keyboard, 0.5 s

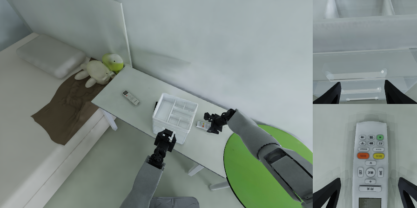R 365 966 432, -36 93 12, 32 0 95, 76. L 76 844 329, 36 41 84, 91 3 -41, 59. Base. Camera 998, 0 85 53, 100 -1 0

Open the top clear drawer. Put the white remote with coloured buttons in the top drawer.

R> a5 f13 w2 L> a2 f2 w10
